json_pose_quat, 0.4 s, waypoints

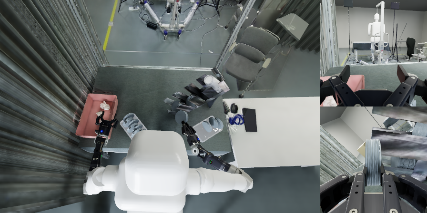R 362 -205 216, 93 36 -7, 22 -70 -68, 23. L 436 319 210, 97 -19 13, -19 -98 1, 89. Camera -15 -25 1223, 44 -1 -90, 1 -100 2
{"right": {"position": [0.362, -0.205, 0.216], "rotation": [0.364, -0.719, 0.137, -0.577], "gripper": 0.023}, "left": {"position": [0.436, 0.319, 0.210], "rotation": [0.074, 0.657, -0.060, 0.748], "gripper": 0.089}}

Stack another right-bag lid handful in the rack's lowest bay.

{"right": {"position": [0.363, -0.162, 0.225], "rotation": [0.395, -0.683, 0.195, -0.582], "gripper": 0.000}, "left": {"gripper": 0.088}}
